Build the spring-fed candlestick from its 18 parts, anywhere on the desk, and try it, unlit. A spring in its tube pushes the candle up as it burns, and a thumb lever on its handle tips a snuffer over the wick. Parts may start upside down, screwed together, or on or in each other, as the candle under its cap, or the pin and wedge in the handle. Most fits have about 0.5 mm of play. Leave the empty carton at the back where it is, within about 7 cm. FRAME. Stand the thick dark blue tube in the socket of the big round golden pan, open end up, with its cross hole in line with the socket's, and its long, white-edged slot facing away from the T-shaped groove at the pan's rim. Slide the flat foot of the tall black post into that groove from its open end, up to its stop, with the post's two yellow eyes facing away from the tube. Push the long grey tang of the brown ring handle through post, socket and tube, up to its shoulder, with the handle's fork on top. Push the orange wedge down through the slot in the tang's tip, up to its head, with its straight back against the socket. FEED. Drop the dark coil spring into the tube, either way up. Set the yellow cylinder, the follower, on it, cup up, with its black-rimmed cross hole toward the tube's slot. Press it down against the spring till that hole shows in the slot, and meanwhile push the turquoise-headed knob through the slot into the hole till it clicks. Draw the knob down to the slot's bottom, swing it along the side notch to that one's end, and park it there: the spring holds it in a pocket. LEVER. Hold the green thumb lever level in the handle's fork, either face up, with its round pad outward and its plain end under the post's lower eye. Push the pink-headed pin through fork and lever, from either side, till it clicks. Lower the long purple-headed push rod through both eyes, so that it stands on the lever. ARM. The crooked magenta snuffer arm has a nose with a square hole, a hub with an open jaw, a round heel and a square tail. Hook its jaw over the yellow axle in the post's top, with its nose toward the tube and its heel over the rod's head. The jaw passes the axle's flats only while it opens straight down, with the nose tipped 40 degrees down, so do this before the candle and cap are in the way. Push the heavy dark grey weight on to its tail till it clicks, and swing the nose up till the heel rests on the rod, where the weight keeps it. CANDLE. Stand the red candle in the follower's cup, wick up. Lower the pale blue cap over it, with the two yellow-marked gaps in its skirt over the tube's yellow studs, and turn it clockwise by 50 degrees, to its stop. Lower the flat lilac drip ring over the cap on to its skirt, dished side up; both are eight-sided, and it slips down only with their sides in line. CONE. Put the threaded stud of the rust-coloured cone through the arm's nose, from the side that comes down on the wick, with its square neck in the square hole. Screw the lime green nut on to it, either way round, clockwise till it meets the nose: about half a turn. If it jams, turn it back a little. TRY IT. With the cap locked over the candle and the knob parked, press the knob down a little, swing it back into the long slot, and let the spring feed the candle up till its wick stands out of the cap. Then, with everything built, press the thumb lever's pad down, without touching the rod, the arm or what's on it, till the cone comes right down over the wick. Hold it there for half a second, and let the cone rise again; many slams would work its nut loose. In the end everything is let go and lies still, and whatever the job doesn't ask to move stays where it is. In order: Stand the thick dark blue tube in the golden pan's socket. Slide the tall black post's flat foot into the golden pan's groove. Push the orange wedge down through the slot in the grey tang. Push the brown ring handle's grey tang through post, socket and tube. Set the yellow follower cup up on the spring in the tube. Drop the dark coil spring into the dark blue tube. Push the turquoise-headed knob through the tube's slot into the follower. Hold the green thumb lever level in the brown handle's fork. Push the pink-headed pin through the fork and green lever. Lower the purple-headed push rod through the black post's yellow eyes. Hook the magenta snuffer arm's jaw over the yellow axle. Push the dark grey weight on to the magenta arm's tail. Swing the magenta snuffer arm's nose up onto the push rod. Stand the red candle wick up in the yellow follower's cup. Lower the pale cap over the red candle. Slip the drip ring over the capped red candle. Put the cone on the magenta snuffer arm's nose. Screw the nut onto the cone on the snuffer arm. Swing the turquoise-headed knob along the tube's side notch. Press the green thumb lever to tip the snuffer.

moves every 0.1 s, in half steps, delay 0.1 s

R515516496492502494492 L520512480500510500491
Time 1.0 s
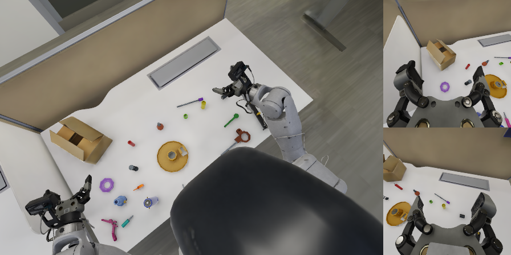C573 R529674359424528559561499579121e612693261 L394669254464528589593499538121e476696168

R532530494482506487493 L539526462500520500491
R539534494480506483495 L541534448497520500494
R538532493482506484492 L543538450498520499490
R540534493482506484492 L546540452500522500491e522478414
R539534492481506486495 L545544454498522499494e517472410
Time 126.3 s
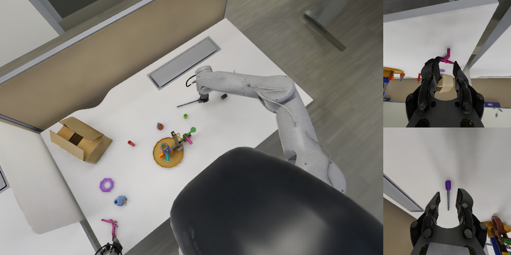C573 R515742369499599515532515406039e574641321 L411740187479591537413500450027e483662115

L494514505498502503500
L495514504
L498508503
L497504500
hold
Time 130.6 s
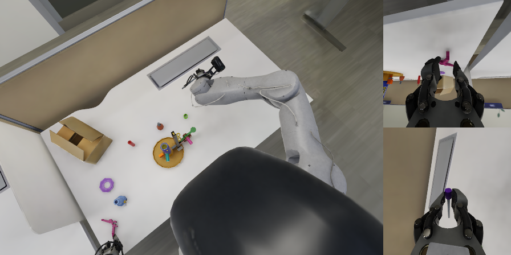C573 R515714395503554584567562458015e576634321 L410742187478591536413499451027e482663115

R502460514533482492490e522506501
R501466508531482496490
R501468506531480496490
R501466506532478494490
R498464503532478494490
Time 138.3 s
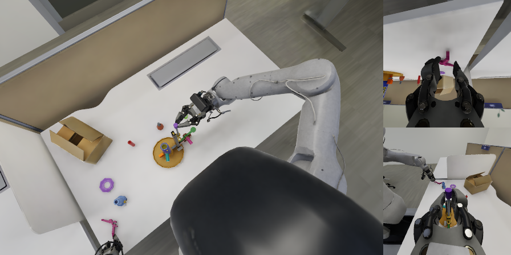C573 R485671303420499440440500580015e591619320 L410742187478591536413499451027e482663115

R501518498
R498518499
R498514499
R500514497
R500514500
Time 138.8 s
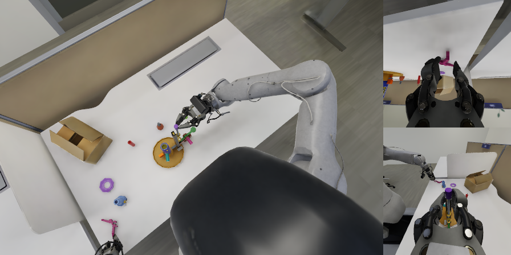C573 R485675303420499440440500580015e590621321 L410742187478591536413499451027e482663115

R500516500
R500516500
R500518497
R500518497
R500518497
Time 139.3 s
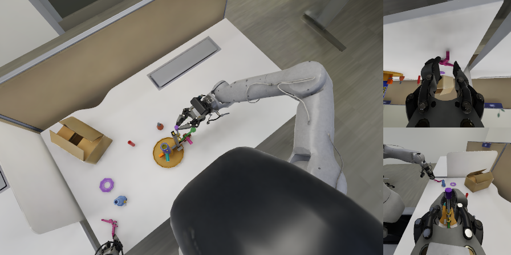C573 R485679303420499440440501580015e588623321 L410742187478591536413499451027e482663115

R500516500
R500516500
R498516499
R500518497
R500518497
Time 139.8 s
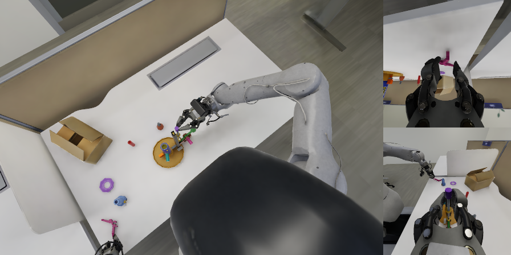C573 R485682303420499440440500580015e587625321 L410742187478591536413499451027e482663115

R500518500
R500516500
R500516497
R500514497
R500514497
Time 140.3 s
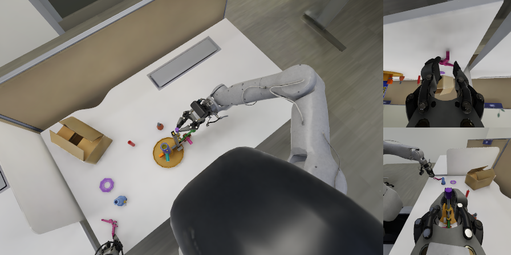C573 R485686303420499440440501580015e585627321 L410742187478591536413499451027e482663115

R500514500
R500516500
R498518499
R500518497
R501518498
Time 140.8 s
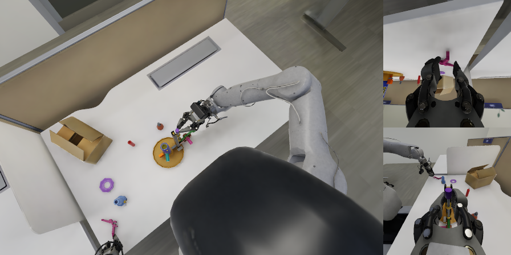C573 R485689303420499440440501580015e584629322 L410742187478591536413499451027e482663115

R501516498
R500518497
R498518499
R498518499
R501518498
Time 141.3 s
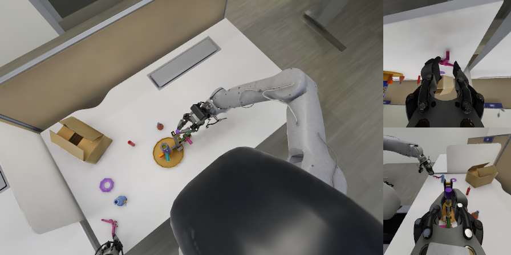C573 R485693303420499440440501580015e582632322 L410742187478591536413499451027e482663115

R501516498
R500516497
R500518497e501522498
R501518498e501522498
R502514501
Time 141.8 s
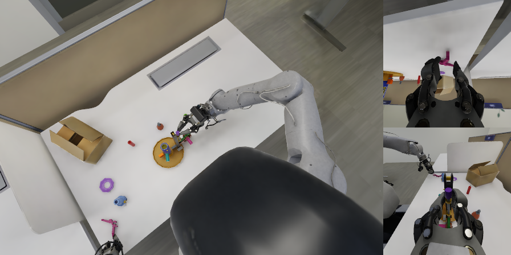C573 R485697302420499440440500580015e581635322 L410742187478591536413499451027e482663115

R500508500
hold
hold
hold
R501502498500500500514
R501502498500500500514
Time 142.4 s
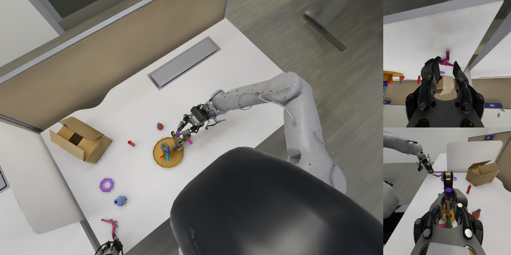C573 R485698303420499440440500580015e581636321 L410742187478591536413499451027e482663115

R501502498500498500512
hold
hold
hold
hold
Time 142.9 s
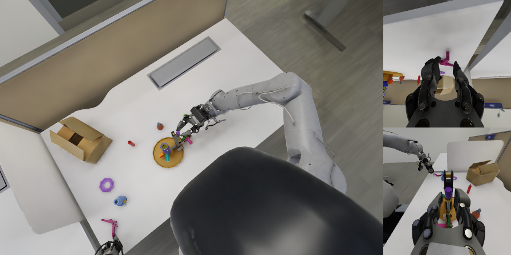C573 R485698302420499440440500580027e581636321 L410742187478591536413499451027e482664116

L496512505
L494522508
L493524510
L494520508
L494516508
L495514506
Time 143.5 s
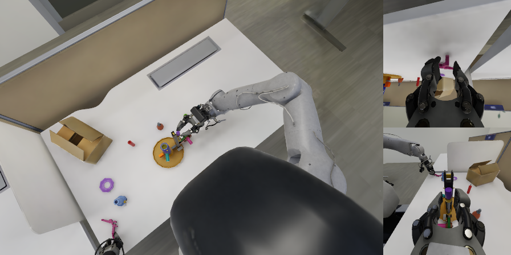C573 R485698302420499439439500580027e581636321 L408747189478591536413499451027e480666117

L495514506500502500500
L496510505
L498508503
L498508503
L500506503500500500473
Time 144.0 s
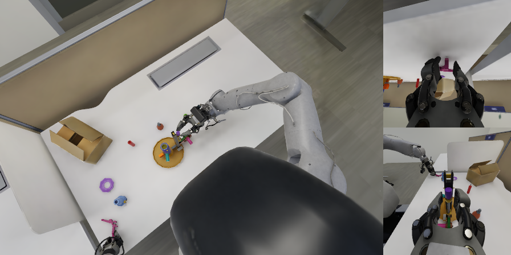C573 R485698302420499439439500580027e581636321 L407750190479591536412499452027e479667118

L500502503500500500473
L499502502500500500485
L500500500500500500493
L500500500500500500493
L500500500500500500493
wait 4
R523500520 L501472506500502503493
R547502538502500501500 L500444510504502505493
